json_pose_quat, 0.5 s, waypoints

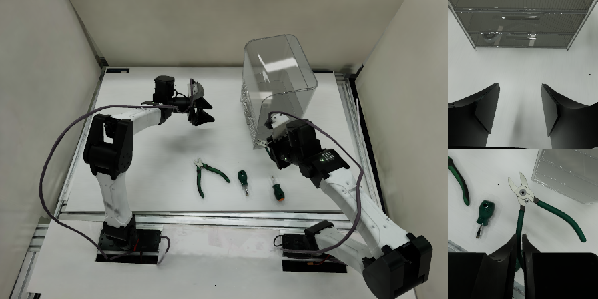R 255 -163 169, 58 41 -71, 58 -81 0, 6. L 455 55 125, 20 -94 -26, -98 -21 2, 54. Camera -130 -24 913, 47 2 -88, 3 -100 -1
{"right": {"position": [0.255, -0.163, 0.169], "rotation": [0.117, -0.879, -0.282, -0.365], "gripper": 0.006}, "left": {"position": [0.455, 0.055, 0.125], "rotation": [0.388, 0.623, -0.494, 0.467], "gripper": 0.054}}

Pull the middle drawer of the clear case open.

{"right": {"rotation": [0.117, -0.880, -0.282, -0.364], "gripper": 0.000}, "left": {"position": [0.489, -0.079, 0.119], "rotation": [0.383, 0.625, -0.494, 0.467], "gripper": 0.088}}
